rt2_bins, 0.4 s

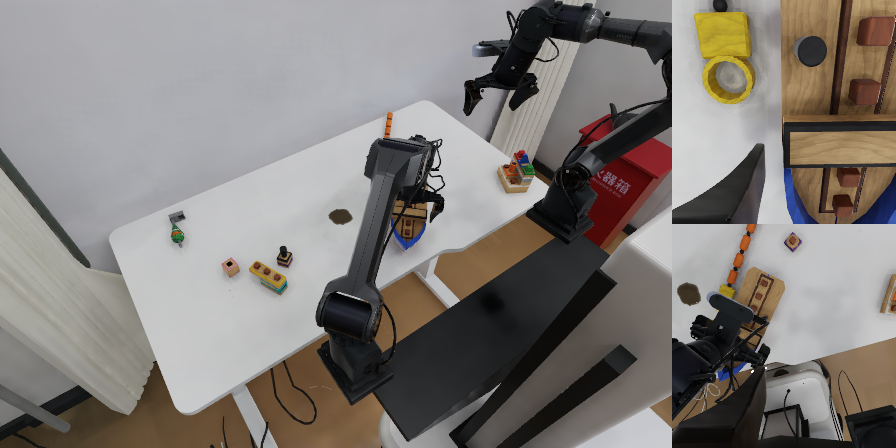R 221 -260 360, 18 3 -98, -32 -94 -9, 114. L 250 -83 74, -2 2 -100, -70 -71 0, 115. Camera -257 508 932, 53 -37 -77, -57 -82 0

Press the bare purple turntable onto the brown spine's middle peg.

0 128 128 128 128 128 128 28 128 128 127 129 129 128 20
